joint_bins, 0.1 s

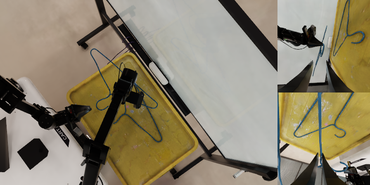R joints 29 127 117 -77 -9 87, 367 -60 83, -6 18 -98, -84 -54 -5, 10. L joints -77 113 29 79 -59 79, 224 -19 89, 95 -31 -6, -10 -10 -99, 33. Camera 279 -311 1304, 13 16 -98, 77 -64 0

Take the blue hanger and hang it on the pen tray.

128 128 128 128 128 128 0 133 131 132 126 134 141 71
